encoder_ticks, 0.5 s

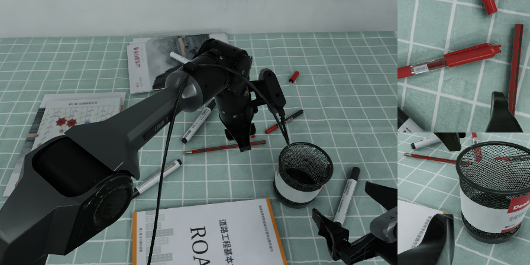R joints 26 61 1 -1 -38 2, 235 -188 106, 84 39 -39, 42 -91 0, 100. L joints -38 134 -122 0 66 43, 417 -45 58, 18 -21 -96, -98 -16 -15, 31. Camera 20 35 563, 62 1 -79, -1 -100 -2
2340,2748,2060,2032,1615,2069,100,1612,3576,655,2050,2804,2539,31

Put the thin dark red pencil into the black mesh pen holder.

2337,2754,2059,2027,1607,2070,100,1611,3596,637,2048,2815,2541,31
